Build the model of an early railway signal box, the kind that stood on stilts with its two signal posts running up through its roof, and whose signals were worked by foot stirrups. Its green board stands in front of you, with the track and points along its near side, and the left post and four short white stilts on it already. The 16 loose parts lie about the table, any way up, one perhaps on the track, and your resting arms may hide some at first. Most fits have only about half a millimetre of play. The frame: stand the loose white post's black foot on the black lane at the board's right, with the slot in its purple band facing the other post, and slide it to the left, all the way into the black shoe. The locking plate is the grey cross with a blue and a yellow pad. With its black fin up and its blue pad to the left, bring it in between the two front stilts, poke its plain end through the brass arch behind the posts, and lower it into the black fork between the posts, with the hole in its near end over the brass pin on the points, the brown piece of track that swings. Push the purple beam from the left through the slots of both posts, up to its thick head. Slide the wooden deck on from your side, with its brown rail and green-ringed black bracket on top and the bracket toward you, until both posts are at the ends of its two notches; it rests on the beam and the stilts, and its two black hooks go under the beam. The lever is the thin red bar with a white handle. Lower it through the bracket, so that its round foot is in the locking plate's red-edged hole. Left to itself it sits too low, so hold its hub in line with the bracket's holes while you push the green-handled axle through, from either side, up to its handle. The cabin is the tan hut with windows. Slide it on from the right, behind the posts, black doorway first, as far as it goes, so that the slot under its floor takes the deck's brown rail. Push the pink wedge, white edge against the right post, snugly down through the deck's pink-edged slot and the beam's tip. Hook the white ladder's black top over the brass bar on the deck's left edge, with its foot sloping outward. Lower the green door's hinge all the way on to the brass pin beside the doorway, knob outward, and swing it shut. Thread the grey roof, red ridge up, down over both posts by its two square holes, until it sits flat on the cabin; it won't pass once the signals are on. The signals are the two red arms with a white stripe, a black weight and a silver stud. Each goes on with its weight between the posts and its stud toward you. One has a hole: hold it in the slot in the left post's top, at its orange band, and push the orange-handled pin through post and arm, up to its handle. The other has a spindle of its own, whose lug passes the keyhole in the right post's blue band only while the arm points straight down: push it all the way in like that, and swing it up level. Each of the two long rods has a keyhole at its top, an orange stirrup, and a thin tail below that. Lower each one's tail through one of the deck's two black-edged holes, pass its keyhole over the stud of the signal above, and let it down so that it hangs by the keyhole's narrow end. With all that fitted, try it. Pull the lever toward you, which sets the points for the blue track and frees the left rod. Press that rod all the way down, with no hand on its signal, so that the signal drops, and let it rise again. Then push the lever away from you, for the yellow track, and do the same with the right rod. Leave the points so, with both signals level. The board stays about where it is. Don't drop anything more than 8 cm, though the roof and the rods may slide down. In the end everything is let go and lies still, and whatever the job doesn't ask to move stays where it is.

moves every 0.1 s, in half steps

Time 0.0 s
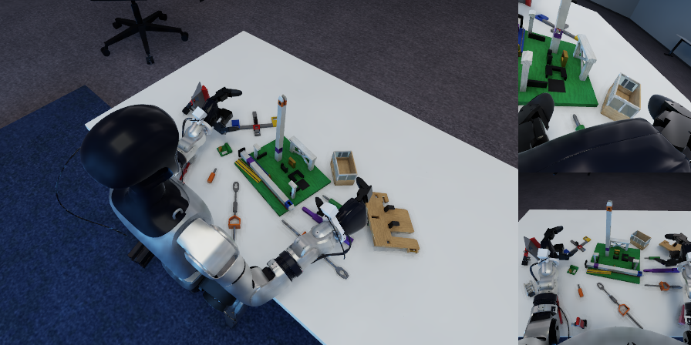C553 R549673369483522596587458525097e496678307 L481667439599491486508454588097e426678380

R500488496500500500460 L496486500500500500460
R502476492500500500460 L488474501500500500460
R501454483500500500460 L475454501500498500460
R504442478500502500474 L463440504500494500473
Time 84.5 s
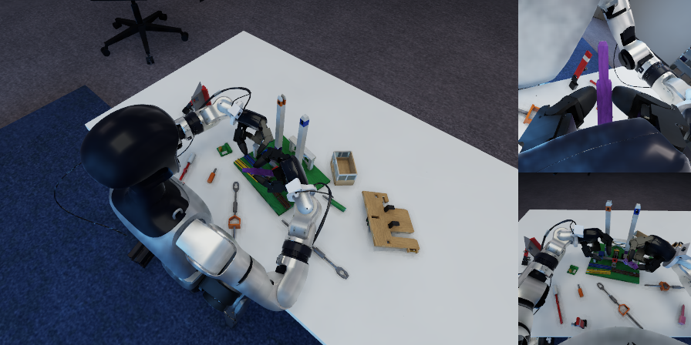C553 R495655369403521515502449586015e508668303 L496667396492550414596480479027e436658399

R472496502516480517490
R469496505517480519490
R478498500512486512490
R480498499508488511490
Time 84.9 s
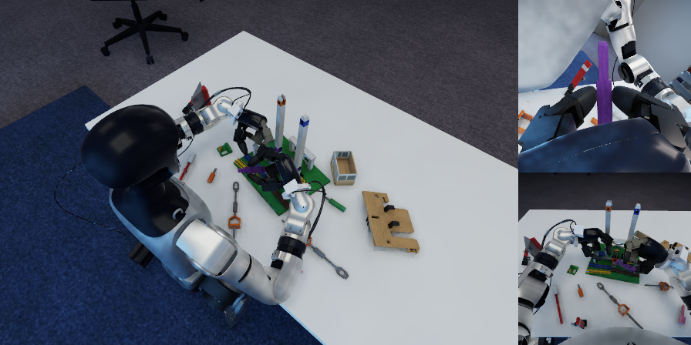C553 R491655370401513508499443582015e506671307 L496667396492551414596480479027e436658399

R480498499510488511490
R478496500511486514490
R479496501512486512490
R479496501512486512490
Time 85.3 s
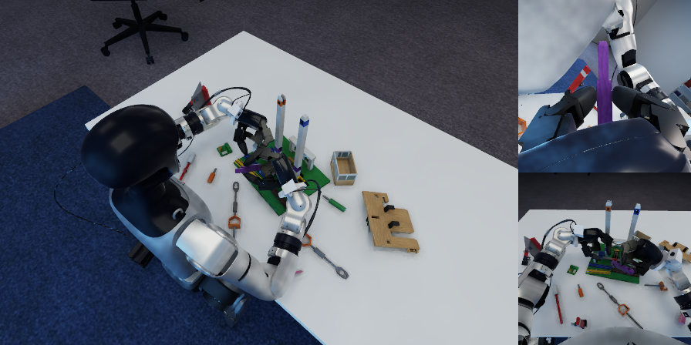C553 R488655371400507503498438579015e504673310 L496667396492551414596480479027e436658399

R482496500508488511490
R487496498506492507490
R490496498504494506490
R492496498502494505490
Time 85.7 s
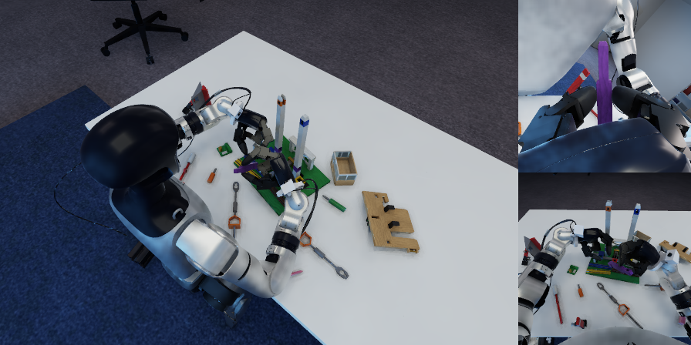C553 R487655371400505500497436577015e503674311 L496667396492551414596480479027e436658399

R493496497503494504490
R493496497503496504490
R493496497503496504490
R495496497
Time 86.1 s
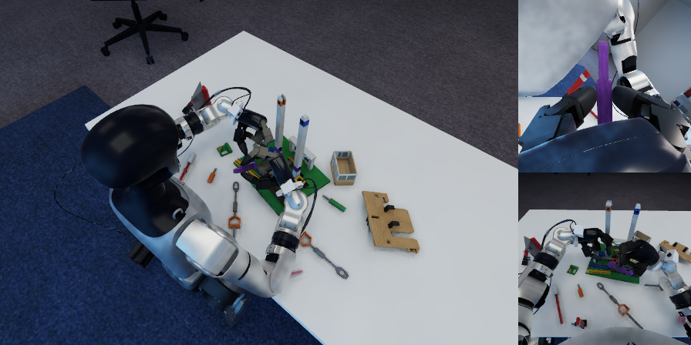C553 R487655371400504499496436577015e503674311 L496667396492551414596480479027e436658399

R496498498
hold
hold
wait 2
L501508489499502502500
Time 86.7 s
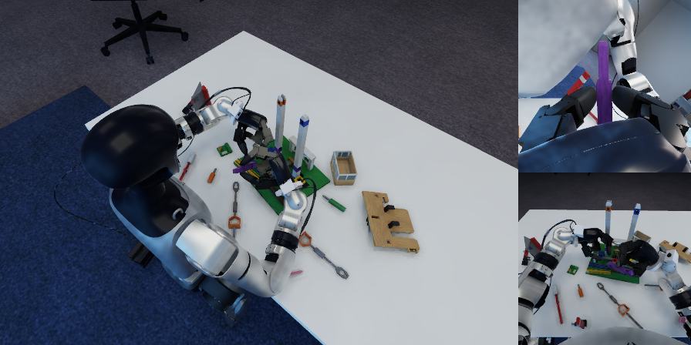C553 R486655371400503498496435576015e503674311 L496667395492551414596480479027e436658399

L501514480
L500516476
L500518476
L501516480
